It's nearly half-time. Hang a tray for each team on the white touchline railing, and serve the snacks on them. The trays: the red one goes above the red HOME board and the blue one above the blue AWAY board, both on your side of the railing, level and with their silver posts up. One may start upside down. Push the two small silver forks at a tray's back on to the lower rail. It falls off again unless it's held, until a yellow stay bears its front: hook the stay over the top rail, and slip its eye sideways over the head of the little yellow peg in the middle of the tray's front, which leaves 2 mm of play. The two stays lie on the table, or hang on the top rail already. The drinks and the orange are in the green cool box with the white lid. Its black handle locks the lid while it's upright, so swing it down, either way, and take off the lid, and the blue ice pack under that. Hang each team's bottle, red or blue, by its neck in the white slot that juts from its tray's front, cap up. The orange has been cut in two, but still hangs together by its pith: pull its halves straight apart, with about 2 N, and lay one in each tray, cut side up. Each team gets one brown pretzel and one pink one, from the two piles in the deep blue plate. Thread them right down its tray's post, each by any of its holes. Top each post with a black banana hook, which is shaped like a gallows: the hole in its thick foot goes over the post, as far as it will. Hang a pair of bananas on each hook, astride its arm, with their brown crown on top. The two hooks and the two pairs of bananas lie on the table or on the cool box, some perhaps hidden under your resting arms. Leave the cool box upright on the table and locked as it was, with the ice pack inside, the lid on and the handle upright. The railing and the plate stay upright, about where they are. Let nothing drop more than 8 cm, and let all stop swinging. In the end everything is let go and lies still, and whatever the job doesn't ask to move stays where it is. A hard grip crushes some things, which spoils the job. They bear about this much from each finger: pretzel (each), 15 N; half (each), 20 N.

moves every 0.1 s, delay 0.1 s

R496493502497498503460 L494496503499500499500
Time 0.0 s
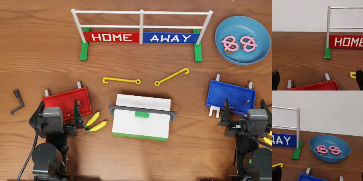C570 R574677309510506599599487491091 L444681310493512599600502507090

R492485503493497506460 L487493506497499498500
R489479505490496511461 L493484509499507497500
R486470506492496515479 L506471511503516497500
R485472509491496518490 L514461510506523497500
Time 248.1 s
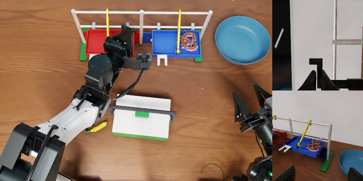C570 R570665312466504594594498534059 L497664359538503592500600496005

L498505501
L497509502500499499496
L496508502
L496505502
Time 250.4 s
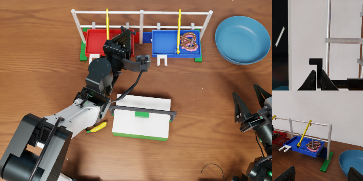C570 R570665312466504594594498534059 L496669359537501593503600498005

L504513498
L504513499497500502496
L504513499497500502496
L504513499497500502496
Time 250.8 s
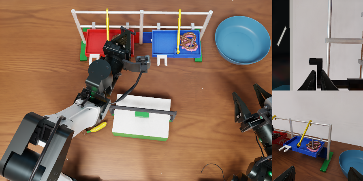C570 R570665312466504594594498534059 L496669359537499593503600499005

L504513499497500502496
L504513499497501502496
L504513499497501502496
L504513499497501502496
L500496500497500502496
L496479501497500502496
L498473501
L500468501504500498496
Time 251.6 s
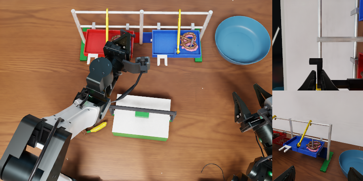C570 R570665312466504594594498534059 L495671359536507593500600493005

L502474502505500498496
L502478502504500498496
L502478502504500499496
L502478502504501499496
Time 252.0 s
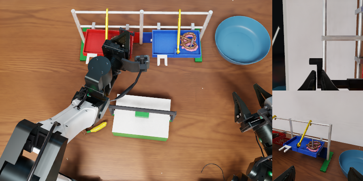C570 R570665312466504594594498534059 L495669359536507593500600492005

L502480501505501498496
L501486501503500499496
L501495501
L501497500
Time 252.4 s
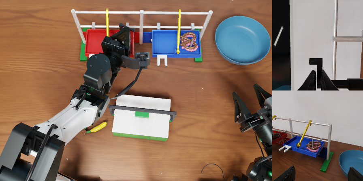C570 R570665312466504594594498534059 L495664359536503593502600496005

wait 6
L502502499
L505503498501501501496
L505504498
L505506498
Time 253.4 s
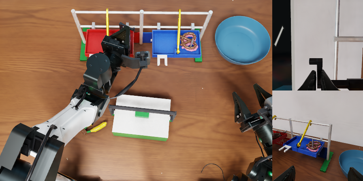C570 R570665312466504594594498534059 L495663359536503593502600496005

L504510499
L503511499
L503513499
L503514499
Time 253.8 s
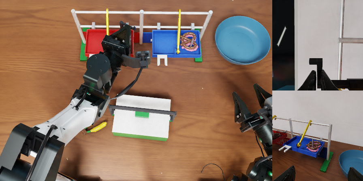C570 R570665312466504594594498534059 L496662359537500593503600499005

L503514499
L503514499
L502515499497500501496
L500513499
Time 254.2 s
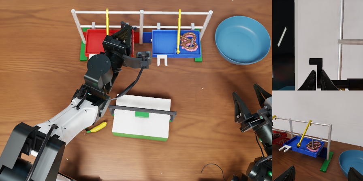C570 R570665312466504594594498534059 L496662359537500593502600499005

L499510499
L499508499
L499506499
L500503499
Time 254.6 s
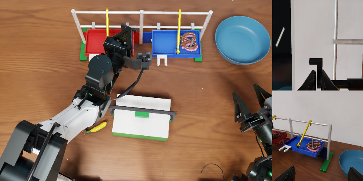C570 R570665312466504594594498534059 L496665359537502593501600497005

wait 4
L499501500
L499502500
L499503501
L499504501
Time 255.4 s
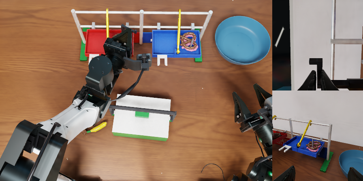C570 R570665312466504594594498534059 L496666359537502593501600497005

L499505501
L498505501
L498505501
L499505501
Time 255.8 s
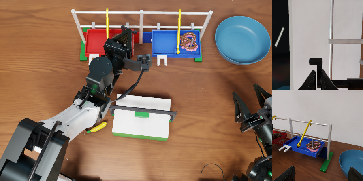C570 R570665312466504594594498534059 L496667359537502593501600497005

L499505501
L499505501
L498507501
L499509501
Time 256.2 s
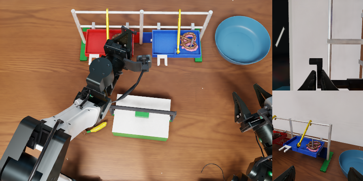C570 R570665312466504594594498534059 L496667359537502593502600498005

L499511501
L499513500
L499515500
L499515500
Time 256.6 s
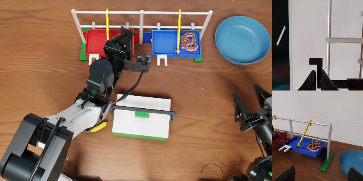C570 R570665312466504594594498534059 L496669359536501593502600498005

L500509500
L500506500
L500504500
L500503500
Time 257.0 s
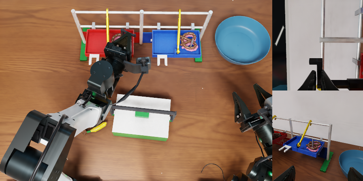C570 R570665312466504594594498534059 L496671359536502593502600497005

L500503500
L500503500
L500503500
L500502500
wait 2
R507498508496502500495 L501501500500501500520
R513496515493504501495 L501501500500501500520
R521498520489507499495 L495500491500500500513
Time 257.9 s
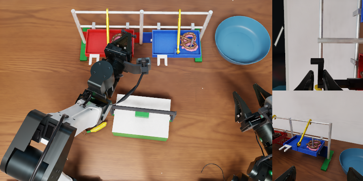C570 R571665313466507594594501534056 L496672359537503593501600496017

R526503521488510497495 L489497482
R528507520487511494495 L478486479502497497500
R529510520486511492495 L470469482505495494500
R529512518486511491495 L464464487504495489500
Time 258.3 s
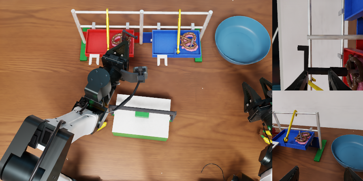C570 R579668319475524594597509524049 L493675353537506593501600493023

R528512516486509490495 L463470488500496485500
R526516513484508490495 L464477488497498482500
R525514512484506490495 L466478487496500479500
R523515510484505489495 L469479486496501478500
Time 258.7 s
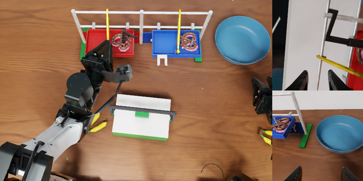C570 R588675324485545588599510512043 L480669350532503595516598491023

R522517509484503489495 L472480484495502477500
R521518507483502490495 L474482482495502477500
R521518505482501490495 L475482481495502477500
R519517503482500490500 L477484480495502477500
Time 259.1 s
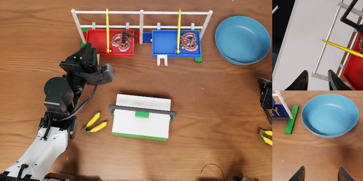C570 R596683325493566574600506505035 L467664345531503595540590484023

R518517502483498490500 L478486480495502477500
R517517501483497490500 L480488479495502477500
R516518499482496490500 L481489478494502477500
R515518497482495491500 L483490477494502477500
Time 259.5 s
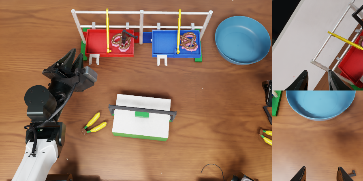C570 R600689324496580560600502504034 L459662339531503595557579478023

R515517497482495491500 L485490477494502477500
R514517495481494492500 L487493477494502477500
R514517494481493492500 L488495476494502477500
R513516492480492493500 L490497476493502477500
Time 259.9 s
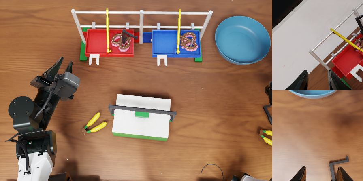C570 R605696321498592538600499508034 L452661331532503595576559473023

R512516490480491493500 L492498475492503476500
R512515489480489494500 L494498475492503475500
R511515487479489494500 L496499475492503475500
R511515488480488495500 L498501477492503476500
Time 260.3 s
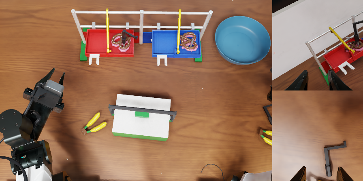C570 R608700316499598518599499514034 L448662325532504595587538468023

R510513489483489495500 L499500479494503478500
R507511492487490496500 L500501484495503482500
R505510494491492497500 L501500487496502486500
R504509497493493498500 L501500490496502489500
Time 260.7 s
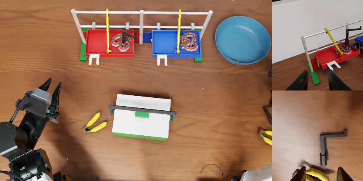C570 R611704312501600501598499522034 L447663319535504594592516465023

R502509497494494499500 L500498491498501492500
R502509498495495499500 L500498492498500493500
R501509497495496500500 L499499492499500494500
R502510497495496500500 L498499492499499495500
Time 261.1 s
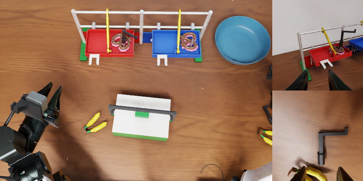C570 R612707311501600496597500525034 L447664316537504593593504463023

R501509498496496500500 L498499494499499496500
R501505499497497500500 L500496496
R500503500498497500500 L499497498
R500503500 L499496499
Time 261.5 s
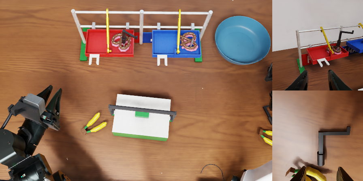C570 R613708311501600493596501527034 L447664314537504593593498463023

R499503500 L498496499
R499503500 L498496499502499502500
R499502500 L498497500
L499498500
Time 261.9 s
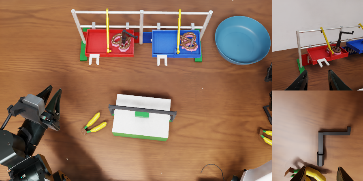C570 R613709310501600492596501528034 L446664314537504593593498463023

L499498500
L499498500
hold
hold
hold
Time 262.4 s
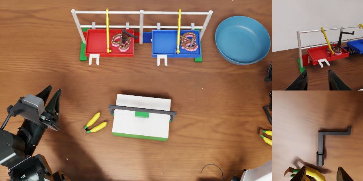C570 R613709310501600492596501529034 L446664314536504593593498464023

hold
hold
hold
R501511499
R501520498499499500500
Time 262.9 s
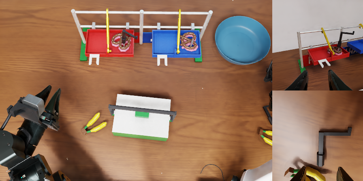C570 R613709310501600492596501529034 L446664314536503593593499464023

R500525495
R496527489497499501500
R496524489497500501500
R496519490497500501500
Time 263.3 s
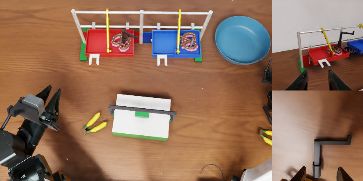C570 R614715311502600493595500530034 L446664314536503593593499464023

R497517490
R497516490
R496516490
R496516490
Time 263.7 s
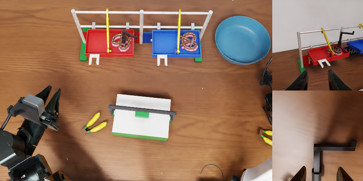C570 R614718311503600492595500530034 L446664314536503593593499464023

R496516490
R497515490
R497512490
R497509491
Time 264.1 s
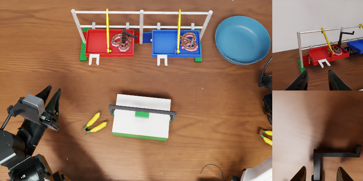C570 R614721311503600492595500530034 L446664314536503593593499464023

R497507491
R497507491
R497507491
R497507491
R498505493
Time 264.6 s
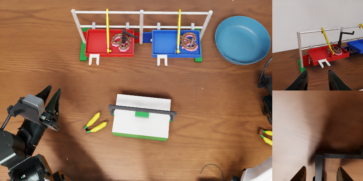C570 R613722310502600491595501530034 L446664314536503593593499464023

R499502497
R500501498
hold
hold
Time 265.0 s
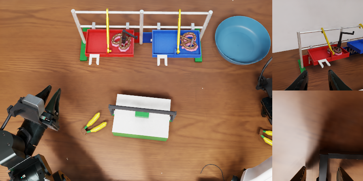C570 R612723309502600490595502530034 L446664314536503593593499464023

hold
R500500500500500500467
R500500500500500500467
R500500500500500500490
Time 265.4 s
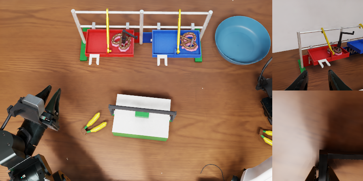C570 R612723309502599490595502531009 L446664314536503593593499464023

R500500500500500500494
R500500500500500500494
R500500500500500500494
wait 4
R500483507503499498494
R499467513506498495494
R491461510507496492494
R483458510508495489494
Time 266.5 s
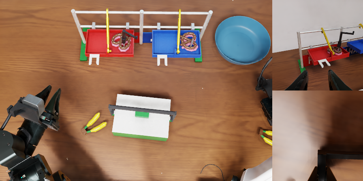C570 R611721308502599490595501532007 L446664314536503593593499464023

R480465509510496486494
R481476506510499485494
R486482511512502483494
R490483516514503483494
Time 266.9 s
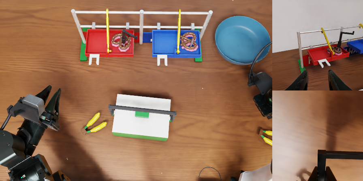C570 R605713312516599501591485539007 L446664314536503593593499464023

R492483521516504484494
R493482525517505484494
R493480530519505486494
R492479532520505487494
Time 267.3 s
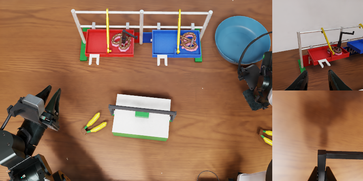C570 R601710320532593518586463536007 L446664314536503593593499464024

R490478532521506488494
R488476533521506489494
R487475533522507491494
R486474533522507493494
